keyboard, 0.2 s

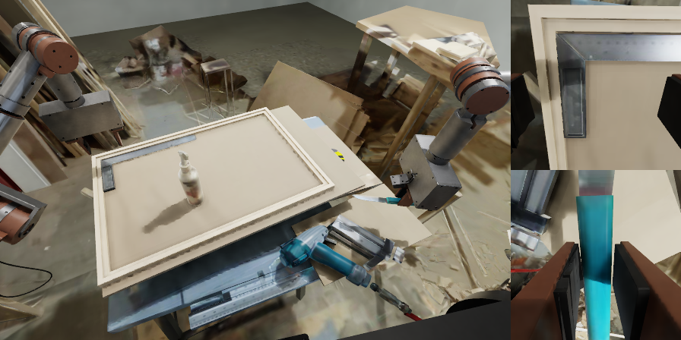R 369 500 346, 0 100 1, 13 -1 99, 17. L -420 457 498, -6 99 10, 90 1 44, 71. Base. Head -11 49. Camera 632, 0 75 66, 100 0 0

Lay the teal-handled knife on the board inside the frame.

R> a1 r1 w3 x11
